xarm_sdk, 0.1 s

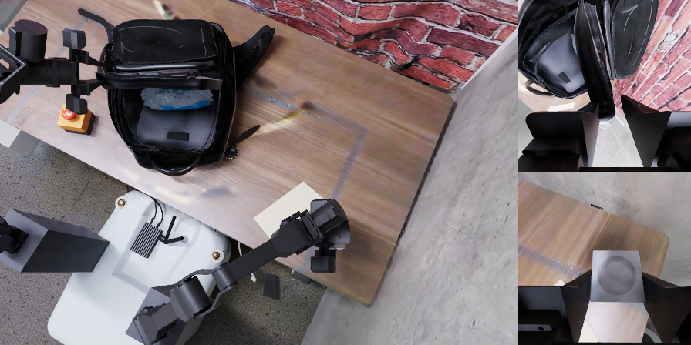R 427 -574 91, 24 -50 -83, -90 -44 0, 49. L 498 111 308, 62 -44 -65, 78 27 56, 28. Camera 254 -438 1150, 22 12 -97, 46 -89 0
right.set_servo_cartesian([426.6, -574.2, 91.0, 179.9, -33.8, -64.1])
right.set_gripper_position(482)
left.set_servo_cartesian([498.0, 111.2, 307.9, 139.5, 30.7, 85.6])
left.set_gripper_position(276)

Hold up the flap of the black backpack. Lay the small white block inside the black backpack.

right.set_servo_cartesian([445.6, -518.6, 101.6, 179.3, -33.7, -54.2])
right.set_gripper_position(417)
left.set_servo_cartesian([505.8, 114.4, 312.4, 142.2, 32.0, 87.0])
left.set_gripper_position(228)
